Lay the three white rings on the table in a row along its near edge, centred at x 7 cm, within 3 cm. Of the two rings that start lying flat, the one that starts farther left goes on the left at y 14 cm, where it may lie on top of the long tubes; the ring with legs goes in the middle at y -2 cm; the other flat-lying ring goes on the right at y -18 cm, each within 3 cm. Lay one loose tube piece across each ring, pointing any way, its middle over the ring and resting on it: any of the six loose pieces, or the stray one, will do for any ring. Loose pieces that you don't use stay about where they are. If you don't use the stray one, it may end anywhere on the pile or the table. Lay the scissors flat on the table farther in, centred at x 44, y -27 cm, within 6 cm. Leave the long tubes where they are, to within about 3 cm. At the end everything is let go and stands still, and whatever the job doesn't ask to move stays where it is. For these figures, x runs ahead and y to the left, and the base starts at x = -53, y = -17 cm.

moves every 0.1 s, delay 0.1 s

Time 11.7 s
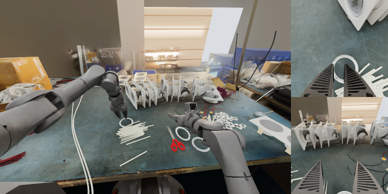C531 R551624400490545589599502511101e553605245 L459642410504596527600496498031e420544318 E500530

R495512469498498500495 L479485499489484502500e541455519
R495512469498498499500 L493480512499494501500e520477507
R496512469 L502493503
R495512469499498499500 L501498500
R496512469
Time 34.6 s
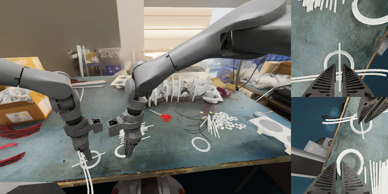C531 R476633334483598491457501590013e564515327 L429646340500600499552499415021e395499298 E500530

R491513497500493500490e493514502 Le503496502
R491514494500494501490e493515502 Le503496502
R492508495500497501490 L498499502
R495508498
R498509500
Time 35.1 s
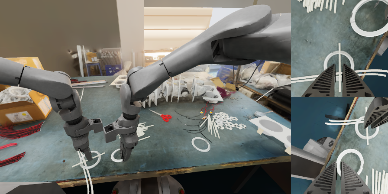C531 R473638332483598489450501586013e560518327 L429646341500600499553499415021e396498299 E500530

R498509500
R498508500
R498507500
R498507501
R499507501
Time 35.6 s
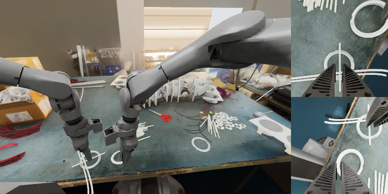C531 R473641332484598489449501586013e560520327 L429646340500600499553499415021e396498299 E500530

R499506501
R499504501500499501519
R498503501500499501519
R499502501500500500516
hold
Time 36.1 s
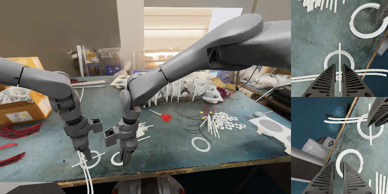C531 R473643332483598489449501586029e560521327 L429646340500600499553499415021e396498299 E500530

hold
hold
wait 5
R502488501 L503488501
R504476502 L505476503
R512474507501499500500 L515475505
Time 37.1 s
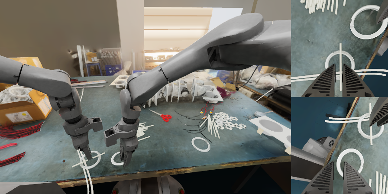C531 R474641331484598489449501586029e560520327 L429644341500600499553499415021e397497299 E500530

R520479510501497500500 L522481509499502500500
R526486513502496499500 L523490511
R528491514502496499500 L525495509499502501500
R528494513501496499500e524494497 L524499510
R527496512501496500500e524496497 L525501511499502501500
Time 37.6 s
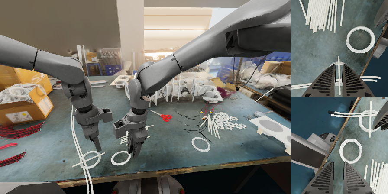C531 R485634336486599490443501582029e569512326 L442636347501600499550499414021e404492304 E500530

R528498511501496500500 L525502511
R528498511501496499500 L526502511499502501500
R527497512501496499500 L527502512500503501500
R528497512502496499500 L527502512
R528497512502496500500 L527502511499502500500
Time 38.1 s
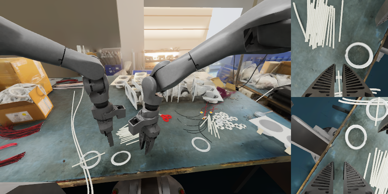C531 R501634342489599491437500577029e580510324 L457636355500600499547499412021e418492313 E500530

R527497511501496500500e522499493 L527502512
R527497511501496499500e521500493 L529502510499502500500
R528498510501497499500 L529502509
R528498510501497500500 L528502509499502501500e533502510
R527497511501496500500 L527502510e533503509
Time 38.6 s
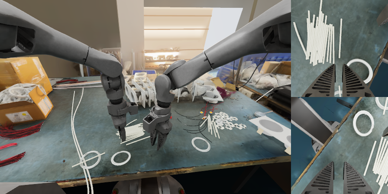C531 R514634347492599492432500573029e589509321 L469636362500600500544500410021e430494319 E500530

R527497511501496499500 L530503511499502500500
R528497512501496499500 L531504510499502500500
R528497513501496500500 L528505510499503500500
R527498513502496500500 L527506510
R527498512502496499500 L528508511500502500500
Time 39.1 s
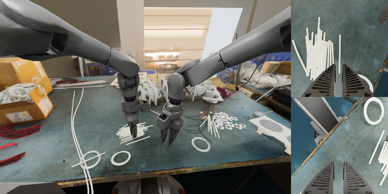C531 R530634353494600494426500567029e597508316 L485638369501600499541499409021e446497322 E500530

R527497511501496499500 L528509510
R528497512501496500500e517505490 L517506504
R528497512501497500500e517506490 L506503499e513502500
R527499510501497500500 L500501498e508498499
R528501509501496499500 L503499499
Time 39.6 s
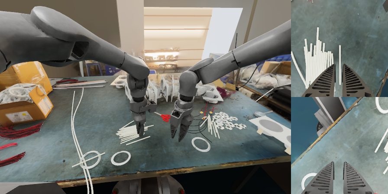C531 R544634358496600496421500561029e604509312 L492640372500600500539500408021e455501323 E500530

R528500510501496499500 L503499499
R528499511501496499500 L501500498
R528501511501496499500
R528502511501496499500
R525504509501497500500e510509494
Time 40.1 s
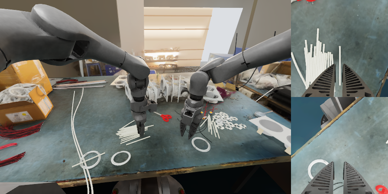C531 R558634363499600497417501555029e608510309 L492640372500600499540499408021e455500323 E500530

R520505507501497500500e508510495
R515505504 Le505499499
R507503502 Le506498499
R506503502500499500500 L503499501
R507504502
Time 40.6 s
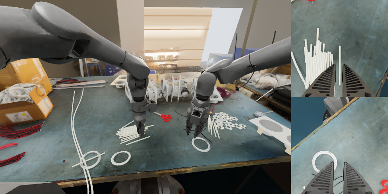C531 R566636367500600499415501552029e611513307 L492640372500600499540499408021e456500323 E500530

R507504502500498500500
R507504501
R506504500
R506504500
R506504500500499500500
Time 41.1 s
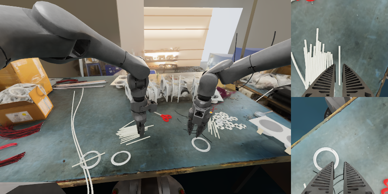C531 R570638368501600499414501551029e611514307 L492640372500600499540499408021e456499323 E500530

R506503500
R503502499
hold
hold
hold
hold
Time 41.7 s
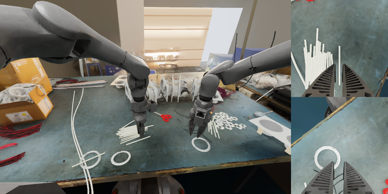C531 R571638368501600500413501550029e611515307 L492640372500600499540499408021e456499323 E500530

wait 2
L495502498
L490505496
R500510499 L490512497
R499521498 L494517499
R500522498 L497519499
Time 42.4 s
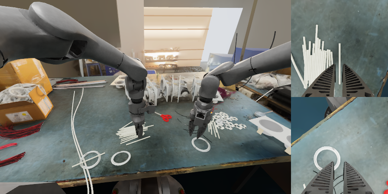C531 R571641368500600500413501550029e611516307 L490643371501600499540499408021e455500323 E500530

R500519499 L498518501
R500513500 L498513502
R500509500 L498509502
R500505501500499500496 L498506502500501501496
R499503501 L499505502
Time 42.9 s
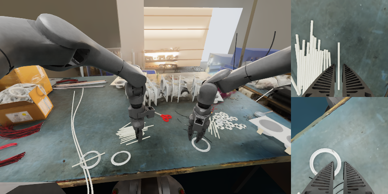C531 R571648367501600499413501550029e610519308 L489649370501600498540498408021e455504324 E500530

R498502500500500500490 L500504501500500501490
R498502501500500500493 L499503501500500500493
R499501501500500500478 L498502500500500500486e496503501
R499500501500500500481 L498502500500500500490
R498500501500500500489 L497502499
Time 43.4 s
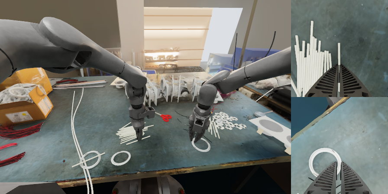C531 R572649367501600499413501550011e610520309 L490650371501600498540498408002e456506325 E500530

R498500501500500500489 L496501499
R498499501500500500489 L497501499
R498497501 L498498500
R498494501 L499494500
R498486501 L500486501
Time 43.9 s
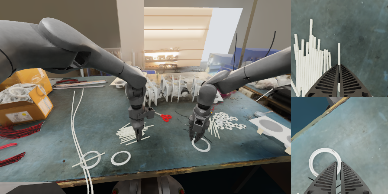C531 R572649367501600499413502549011e610519309 L489650371500600498540498408002e455505324 E500530

R498478502 L501480501
R499472502 L502475500
R499470503 L502472499
R499480503 L502481499
R499491502e504500496 L502492499
